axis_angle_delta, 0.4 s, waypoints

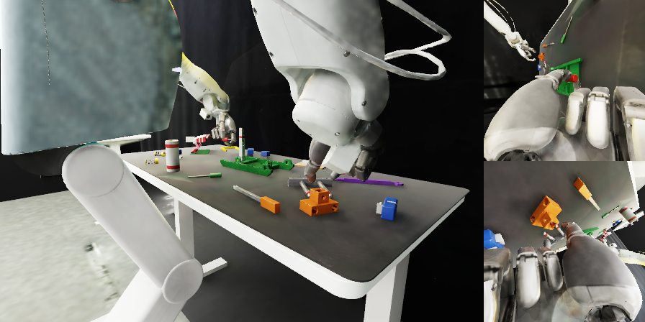R 296 -419 73, 16 47 -87, -95 33 0, 42, tips -40 -70 204, -36 -118 203, -18 -75 101, 2 -78 93, 20 -85 82. L 457 133 92, -71 -56 -43, 50 3 -87, 11, tips -41 90 191, -42 110 193, -21 77 100, 0 79 94, 18 86 83. Camera -139 -683 200, 63 75 -19, 77 -64 0

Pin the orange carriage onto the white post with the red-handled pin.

right position: 0.3 1.2 -4.2; rotation: 0.25 -0.05 -0.97 0.3; gripper: 4.4; thumb: 0.0 0.0 0.0; index: 0.0 0.1 0.0; ring: 0.0 0.0 0.0
left gripper: 0.0; index: 0.0 0.0 0.0
